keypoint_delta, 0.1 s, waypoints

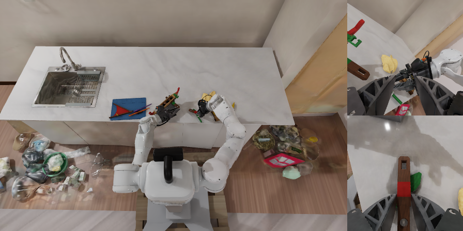R 163 1318 752, -47 86 19, 43 4 90, 19. L 8 1173 695, 81 15 57, 50 -69 -53, 30. Camera 1351, -2 88 48, 100 2 0

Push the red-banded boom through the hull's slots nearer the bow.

R492475478485479545470476509 L500500500498503502502497498
